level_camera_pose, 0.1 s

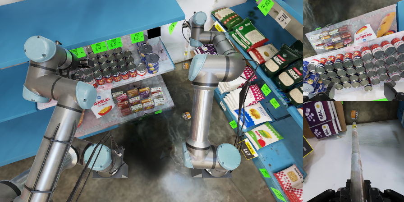R 270 921 1095, 1 73 69, -98 14 -14, 28. L -335 657 515, -1 88 47, -100 0 -3, 88. Camera 1589, -1 89 45, 100 2 0
R568730524501573569402514486028 L416664379499588547400500497088

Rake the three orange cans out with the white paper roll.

R568736527501573568402514486000
